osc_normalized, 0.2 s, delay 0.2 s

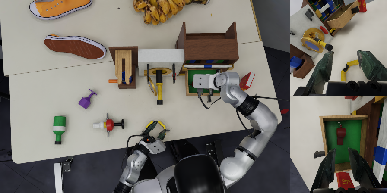R 330 -171 138, 21 18 -96, 96 -24 17, 25. L 206 39 83, 65 -73 -23, -73 -49 -48, 48. Camera 140 118 1106, 19 -4 -98, -21 -98 0

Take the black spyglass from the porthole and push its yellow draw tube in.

[0.000, 0.000, 0.000, 0.000, 0.000, 0.000, 0.40, 0.041, 0.010, 0.004, 0.106, -0.193, -0.055, -0.20]
